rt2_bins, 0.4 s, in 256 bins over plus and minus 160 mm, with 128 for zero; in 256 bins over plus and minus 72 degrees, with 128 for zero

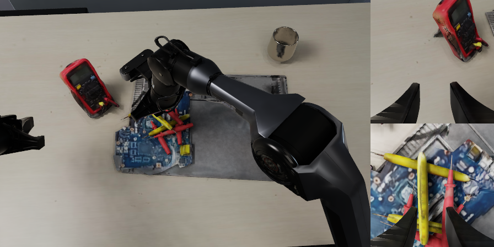R 367 38 71, 18 14 -97, 62 -79 1, 28. L 286 311 166, 72 -14 -68, -19 -98 0, 29. Camera -18 -3 715, 46 -2 -89, -4 -100 0

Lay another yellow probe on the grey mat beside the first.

0 132 136 127 128 128 131 182 128 128 128 128 128 128 178
